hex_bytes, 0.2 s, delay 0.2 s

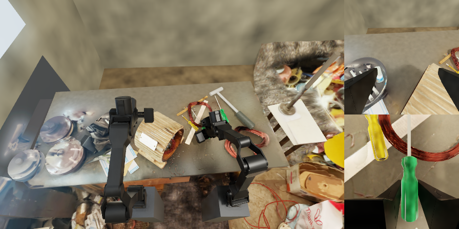R 177 973 488, -20 89 41, 90 0 44, 18. L -190 700 466, -1 64 77, 100 1 0, 86. Camera 990, -2 84 54, 100 3 0

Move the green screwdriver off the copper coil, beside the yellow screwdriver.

7FF7696C782A8027A8FFF800800800800800800000
